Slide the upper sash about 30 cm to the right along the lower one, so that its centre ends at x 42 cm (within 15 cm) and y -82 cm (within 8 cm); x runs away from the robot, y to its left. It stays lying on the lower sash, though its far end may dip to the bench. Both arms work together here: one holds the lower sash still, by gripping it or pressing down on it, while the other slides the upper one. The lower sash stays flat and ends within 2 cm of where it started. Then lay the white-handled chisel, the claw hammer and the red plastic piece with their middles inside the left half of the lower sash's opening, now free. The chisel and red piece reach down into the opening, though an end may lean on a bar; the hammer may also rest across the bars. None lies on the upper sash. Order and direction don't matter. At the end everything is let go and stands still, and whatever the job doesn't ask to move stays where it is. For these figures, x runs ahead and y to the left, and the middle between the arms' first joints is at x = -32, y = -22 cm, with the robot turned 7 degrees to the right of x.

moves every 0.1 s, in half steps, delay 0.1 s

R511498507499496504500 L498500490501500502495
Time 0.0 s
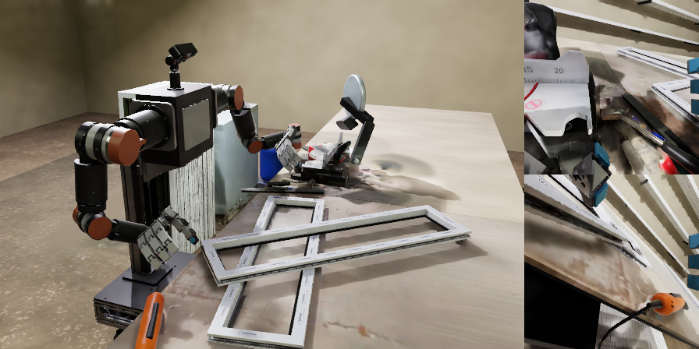C520 R435690592574562473535499594142e355682618 L544688810575562477503463407145e486676854

R524496513501492508500 L498500482503500501495
R551492529502482518500 L494500460506500504494e488504502
R572488542501474527500e503500501 L489502440507500508493e489506498
R594482553501466533500e513502500 L483504423510502509488
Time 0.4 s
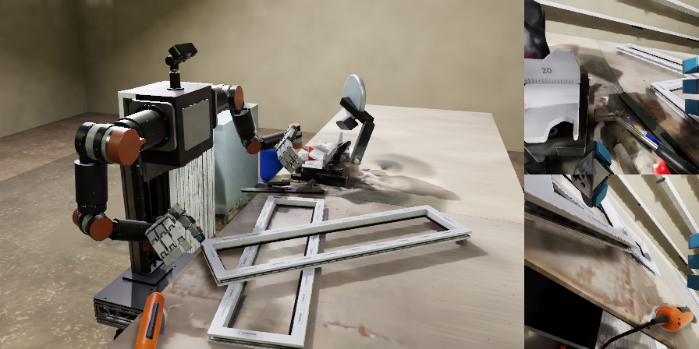C520 R446689598567573483522503598142e357683616 L543689802573566480505466406128e485677852

R607482561502462540500 L485502410510502509490
R615478567503460539500 L485500405510500509487
R617480566503460539500 L485500405512500509490
R617484566503458539500 L485502405512502509486
